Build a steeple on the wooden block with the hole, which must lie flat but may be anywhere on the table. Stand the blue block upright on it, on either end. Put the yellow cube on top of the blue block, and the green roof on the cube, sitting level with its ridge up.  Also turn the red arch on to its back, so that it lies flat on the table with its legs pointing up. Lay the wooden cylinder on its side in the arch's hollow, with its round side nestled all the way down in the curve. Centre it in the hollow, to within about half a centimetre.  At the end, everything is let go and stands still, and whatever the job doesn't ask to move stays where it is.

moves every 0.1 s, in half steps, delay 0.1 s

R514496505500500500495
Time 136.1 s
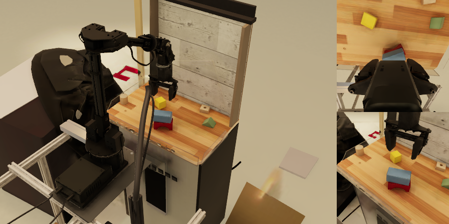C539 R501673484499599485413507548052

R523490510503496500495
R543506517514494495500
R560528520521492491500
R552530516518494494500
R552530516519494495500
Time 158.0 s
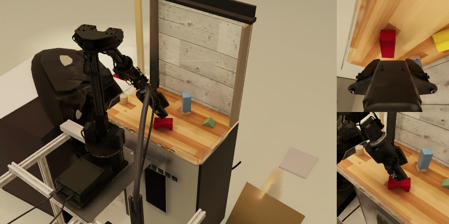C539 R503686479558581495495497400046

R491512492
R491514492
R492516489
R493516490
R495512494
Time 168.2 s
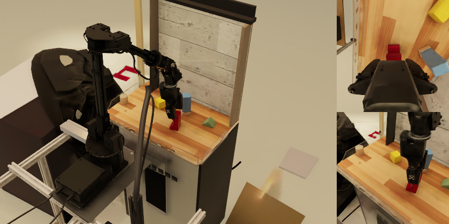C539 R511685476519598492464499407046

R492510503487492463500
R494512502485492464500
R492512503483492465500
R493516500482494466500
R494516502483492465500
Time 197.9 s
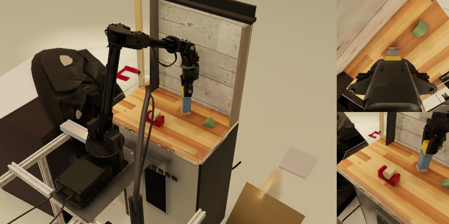C539 R521679497500600501484499599030

hold
R500500500498500501518
R500500500500500500518
R500502500500500500514
hold
hold
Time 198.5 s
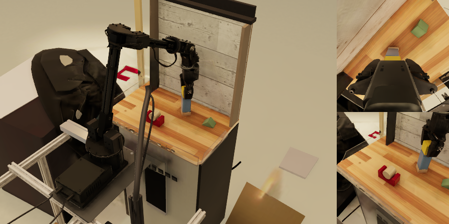C539 R521680496500600501484499599046

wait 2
R500480500
R500460500
R503430500502508499500
R504408499502516499500
R531436484504528495500
R552482466504534495500
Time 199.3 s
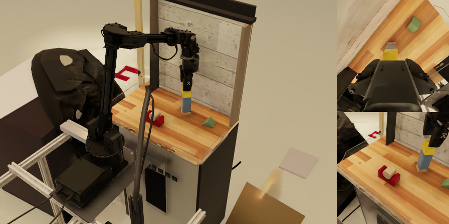C539 R520670496498600499490501600046

R540500467502526499500
R532522473500524500500
R532546476499526498500
R531554474497526500500
R533558467498528501500
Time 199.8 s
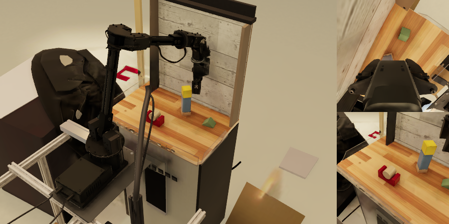C539 R529672490501600502513498599046

R533560467498528501500
R530558470497528502500
R523548475498524501500
R519540478498518501500
R514532482498514501500
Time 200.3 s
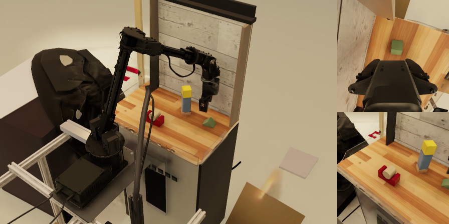C539 R537685484501600502533498594046

R513526485498512501500
R510520487498512501500
R507518490500508500500
R506516491
R505516494498504501500
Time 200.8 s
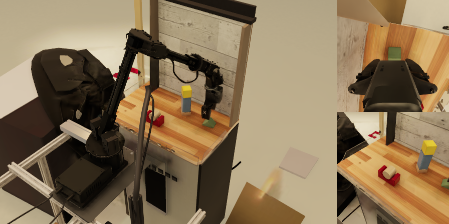C539 R539690482501600501540498592046

R504518492
R505518494
R505510496
R504504495
R502502496
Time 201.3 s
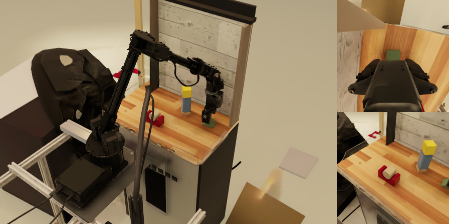C539 R539693482500600500541500591046

R503500498
R502500496
R502500496
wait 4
R500508503
R500514503
R498512501
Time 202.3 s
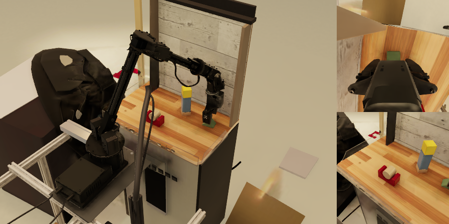C539 R540694481501600501542499591046

R496512501
R497514502
R497514502
R494516502
R495518504
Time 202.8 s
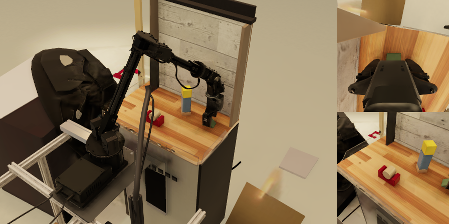C539 R540697481501600501542499591046

R494516502
R494510502
R497502502
R497502502
R497502502
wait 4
R500500500499500498464
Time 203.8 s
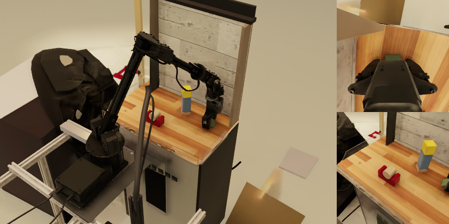C539 R540699481500600501543499590046

R500500500499500498464
R498500501500498500478
R498500501500498500483
R500500500500498500483
R500500500500498500483
R498480501
R500460500
R501430502502484499490
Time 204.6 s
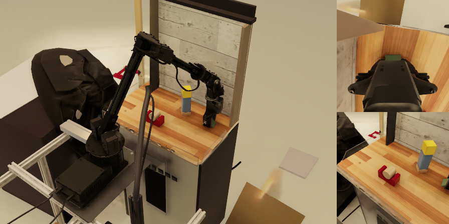C539 R540699481500600500543500590028

R504406502503468498490
R502398506503462498490
R500394510502462496490
R489396521505462496490
R477400530505460496490
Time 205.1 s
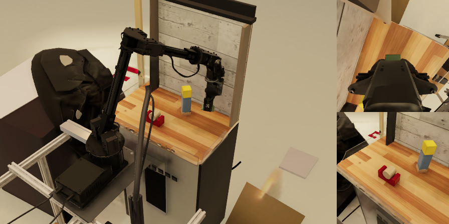C539 R537680481497600498517502598028

R459434542505462496490
R451466548505466496490
R452482542502472499490
R459490536502482499490
R463498528501490502490
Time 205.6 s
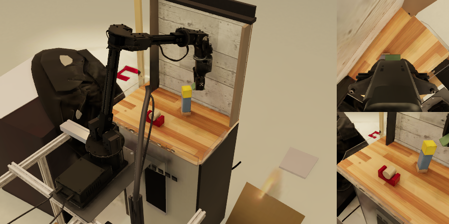C539 R529668491500600501490499600028

R470500523501492502490
R476500521502494499490
R481500517
R486496511
R492500506
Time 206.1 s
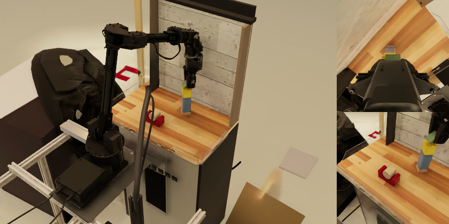C539 R523670495499600499484501599028

R492504506
R492506506
R492506509
R492508506
R494504505
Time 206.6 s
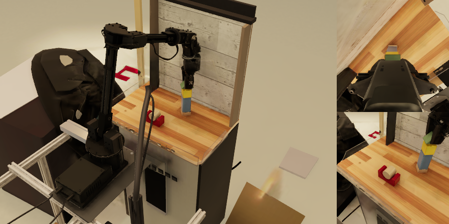C539 R521671496499600500484500599028

R497498502
R498496504
R498496504
R497496502
R500494503
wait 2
R502504499501502502490
R503510498501504502490
R506510495500506500490
R507512492498508501490
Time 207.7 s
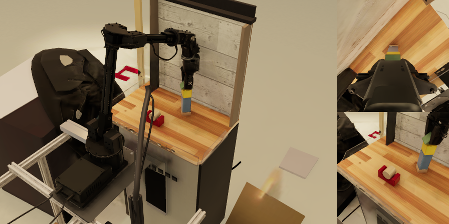C539 R521672497500600501485499599028

R505510494500506503490
R504508495
R502506496
R502504496
R504506495
R505504496
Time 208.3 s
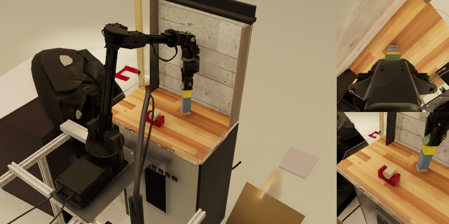C539 R521673497500600500487500599028

hold
hold
hold
hold
R500500500500500500519
R500500500500500500519
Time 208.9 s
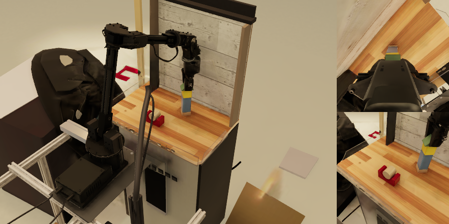C539 R521673496499600500488500599032

R500500500500500500515
hold
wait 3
R500484500
R500470500
R498450497500498497500
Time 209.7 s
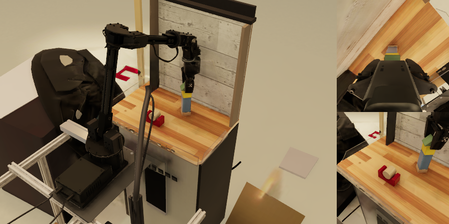C539 R521673496499600500488500599046

R495434494
R489436483504498495500
R480452470
R482472473
R489486478
